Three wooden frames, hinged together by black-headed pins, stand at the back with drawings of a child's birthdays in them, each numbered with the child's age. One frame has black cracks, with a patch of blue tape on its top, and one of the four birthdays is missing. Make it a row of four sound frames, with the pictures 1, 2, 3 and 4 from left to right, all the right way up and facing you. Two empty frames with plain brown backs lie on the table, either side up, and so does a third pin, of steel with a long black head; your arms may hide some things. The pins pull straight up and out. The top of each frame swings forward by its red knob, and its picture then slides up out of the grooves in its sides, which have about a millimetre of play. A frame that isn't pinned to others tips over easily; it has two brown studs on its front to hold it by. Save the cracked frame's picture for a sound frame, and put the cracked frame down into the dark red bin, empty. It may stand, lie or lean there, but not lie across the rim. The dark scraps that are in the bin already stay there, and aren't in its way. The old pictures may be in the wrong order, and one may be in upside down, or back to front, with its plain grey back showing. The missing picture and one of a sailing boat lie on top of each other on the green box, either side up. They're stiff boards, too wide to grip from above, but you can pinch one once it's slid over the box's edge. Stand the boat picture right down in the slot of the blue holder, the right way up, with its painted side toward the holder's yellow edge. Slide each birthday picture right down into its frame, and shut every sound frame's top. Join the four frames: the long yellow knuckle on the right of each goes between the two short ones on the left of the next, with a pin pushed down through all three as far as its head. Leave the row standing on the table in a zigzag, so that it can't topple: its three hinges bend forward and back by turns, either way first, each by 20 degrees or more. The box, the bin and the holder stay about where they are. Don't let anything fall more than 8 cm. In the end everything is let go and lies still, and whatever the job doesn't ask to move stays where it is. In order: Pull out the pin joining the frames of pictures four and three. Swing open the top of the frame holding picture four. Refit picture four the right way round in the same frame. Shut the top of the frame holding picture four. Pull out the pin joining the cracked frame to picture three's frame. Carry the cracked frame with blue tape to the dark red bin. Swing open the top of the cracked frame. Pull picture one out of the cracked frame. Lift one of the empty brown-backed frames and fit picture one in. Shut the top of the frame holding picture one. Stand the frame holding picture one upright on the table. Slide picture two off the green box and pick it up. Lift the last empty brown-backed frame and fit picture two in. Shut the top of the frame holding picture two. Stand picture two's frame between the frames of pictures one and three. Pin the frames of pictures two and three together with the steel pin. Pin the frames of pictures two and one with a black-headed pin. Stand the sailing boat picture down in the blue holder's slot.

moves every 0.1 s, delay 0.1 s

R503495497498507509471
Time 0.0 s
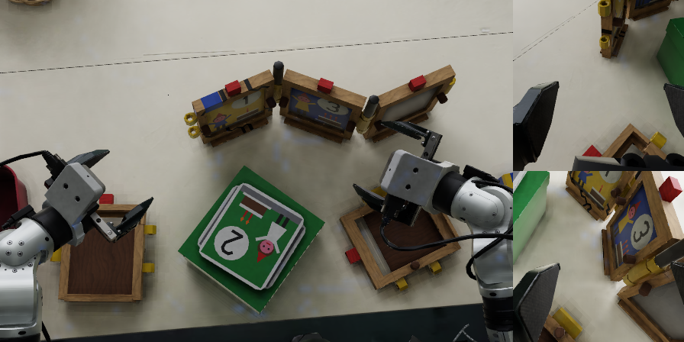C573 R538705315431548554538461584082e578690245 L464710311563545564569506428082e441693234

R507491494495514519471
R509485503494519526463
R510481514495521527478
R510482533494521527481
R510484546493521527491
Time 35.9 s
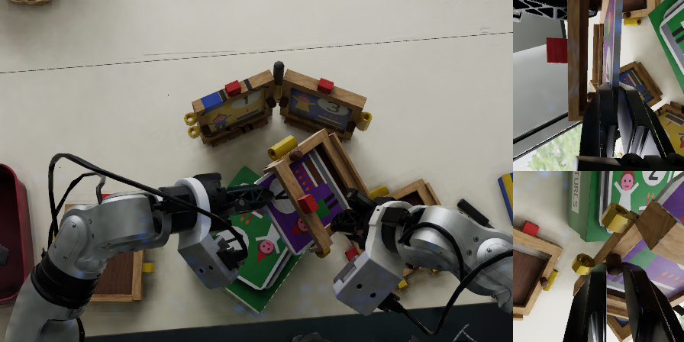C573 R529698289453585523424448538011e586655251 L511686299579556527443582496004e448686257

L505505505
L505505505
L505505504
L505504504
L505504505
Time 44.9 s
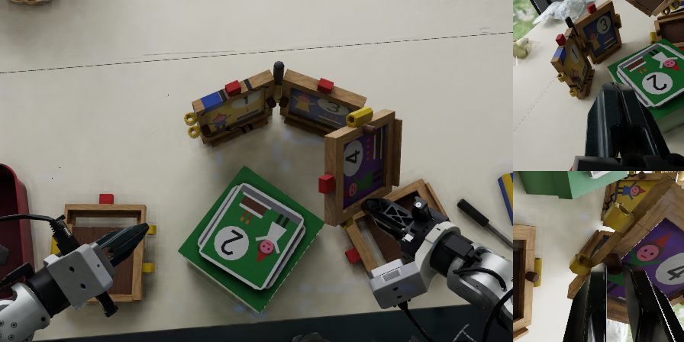C573 R538704299435547560470412537011e589653240 L472687291571528565558529424000e437686215

R509507511496516518490 L473494514495479487500
R509507512496516518490 L472495513495479486500
R509507512496516518490 L472495512494478487500
R509507513496516518490 L471496512494478487500
R509507514497516518490 L472496512494479487500
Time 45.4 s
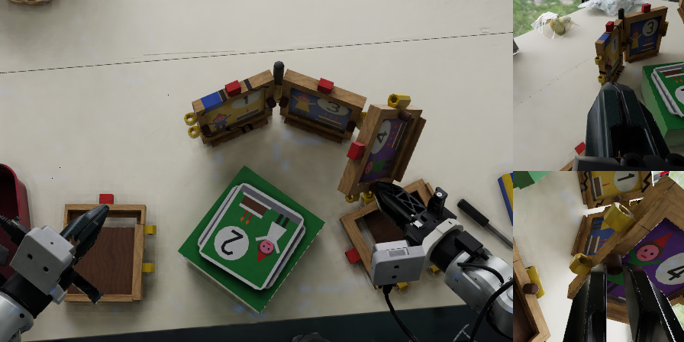C573 R541705306440534573504411545011e589659243 L459687296553524581582510444000e438687213

R508506515497516518490 L473495512495479487500
R509506516497516517490 L481496508497486491500
R509506516496516517490 L490497503499493495500
R509505517497516518490 L496497501501497498500
R509504518497516518490 L498496501
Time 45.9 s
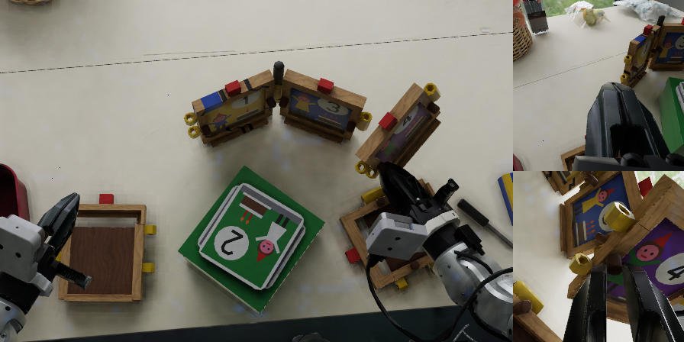C573 R544707313451525584534417545011e588665245 L453687298541524588591499458000e438688214

R509504518498516518490 L498496501
R509503518498516518490e495520503 L499496501
R509503518498516518490e494521502 L499496500
R509501519499516518490 L500497500
R507503516500512514490 L500498500
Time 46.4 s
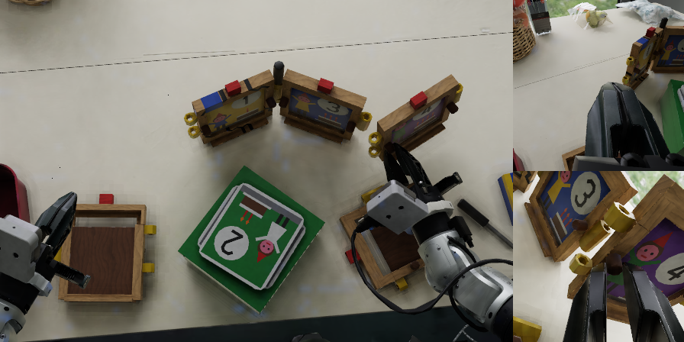C573 R547710322468519593565433537011e586674248 L452686299540523589591498459000e439688214

R505508510500508510490
R503509506500504506490
R501507504501503505490
R500505503501502504490
R498505501
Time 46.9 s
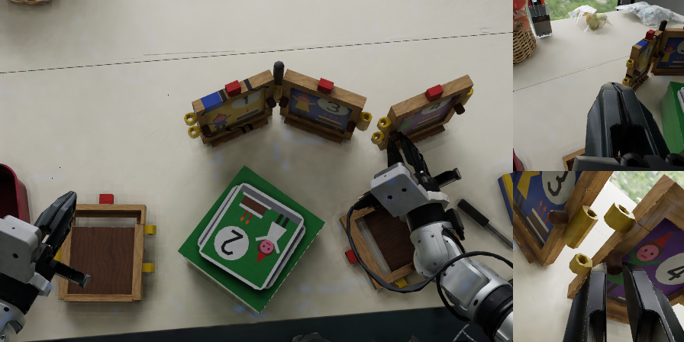C573 R550714326477518596576442529011e583680249 L452686299540522589591499459000e439688214

R498504500
R497505499
R496505499
R496504498
R496504497
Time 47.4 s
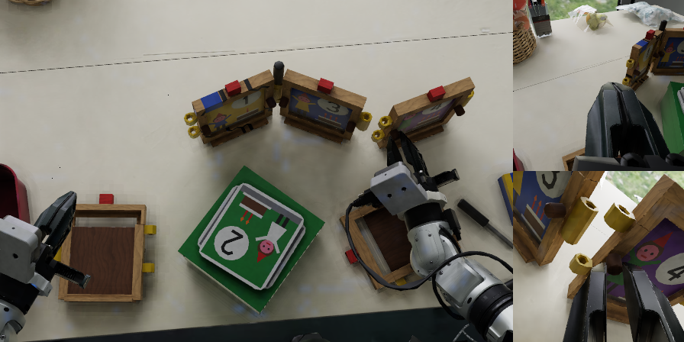C573 R550716327479516596578443526011e582682250 L452686299540522589591499460000e439688214

R495503496
R495503496
R495503496
R495503496
R496503496
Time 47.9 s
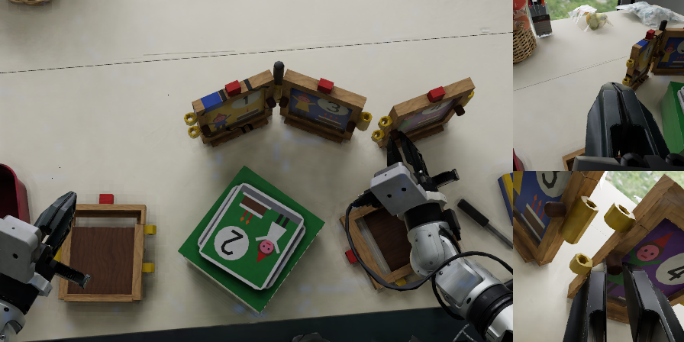C573 R550716327478515596578443527011e582682250 L452686299540522589591498460000e439688214

R496502497
R497502498
R498501499
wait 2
R497501502
R494501505500499499490
R492501507
